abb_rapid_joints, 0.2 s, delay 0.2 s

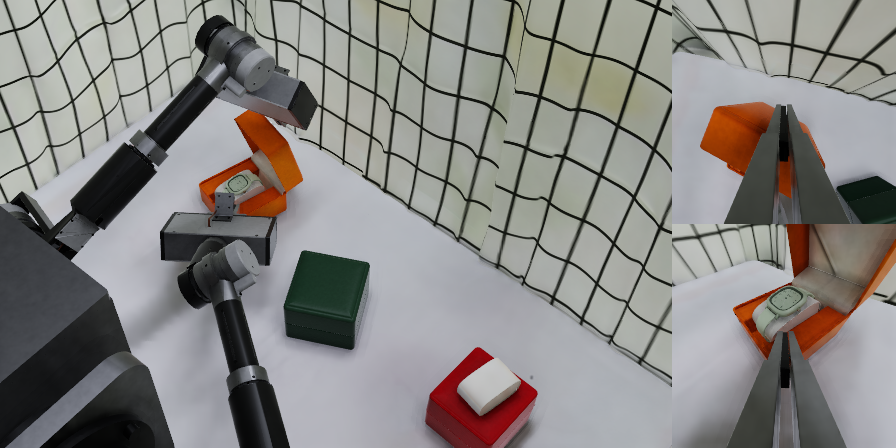R joints 128 -108 -146 -56 -7 38 34, 510 220 51, 70 50 -51, 59 -81 0, 0. L joints 49 111 92 73 -155 89 -19, 633 224 154, 46 10 -88, 22 -98 0, 0. Camera -55 -454 1092, 48 40 -78, 64 -77 0
T_ROB_R: MoveAbsJ [127.7,-108.4,-146.2,-56.2,-7.2,38.3,34.3], vmax, fine, tool0;
T_ROB_R: g_MoveTo 0.0;
T_ROB_L: MoveAbsJ [48.7,110.7,91.9,72.9,-155.1,89.1,-18.7], vmax, fine, tool0;
T_ROB_L: g_MoveTo 0.0;

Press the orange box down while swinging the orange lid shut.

T_ROB_L: MoveAbsJ [51.0,111.0,92.4,77.0,-154.4,91.1,-17.4], vmax, fine, tool0;
